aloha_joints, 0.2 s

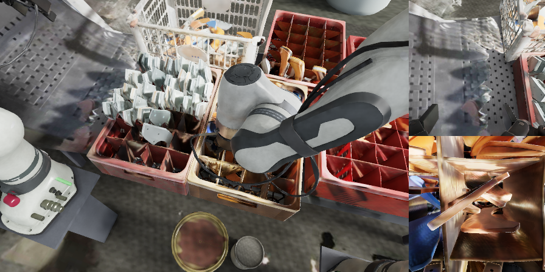R joints 16 16 43 -139 -20 149 74, 234 -49 67, 0 -1 -100, 1 -100 1, 50. L joints 6 -62 4 -162 2 125 7, 345 527 369, 44 2 -90, -1 -100 -2, 88. Camera -98 -78 718, 51 16 -85, 30 -95 0
[0.097, -1.084, 0.070, -2.828, 0.036, 2.190, 0.125, 0.99, 0.275, 0.274, 0.749, -2.430, -0.353, 2.603, 1.292, 0.57]

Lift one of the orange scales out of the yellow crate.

[0.097, -1.084, 0.070, -2.828, 0.036, 2.190, 0.125, 1.00, 0.264, 0.256, 0.773, -2.433, -0.321, 2.605, 1.276, 0.57]
